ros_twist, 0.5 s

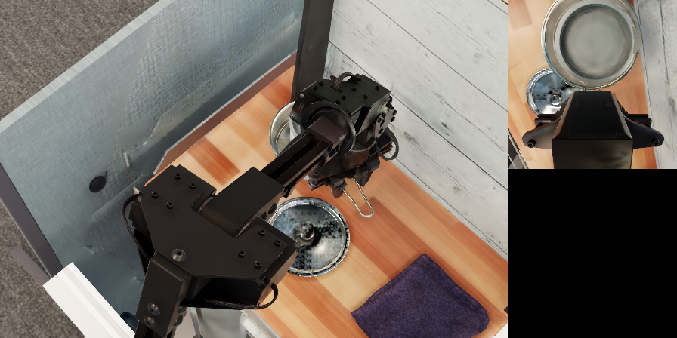R 347 90 65, 1 1 -100, 98 -20 1, 20. Camera 17 -147 852, 30 35 -89, 76 -65 0

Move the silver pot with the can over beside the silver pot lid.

twist: {linear: {x: 0.009, y: -0.004, z: -0.035}, angular: {x: -0.01, y: 0.01, z: 0.03}}
gripper: {position: 0.009}
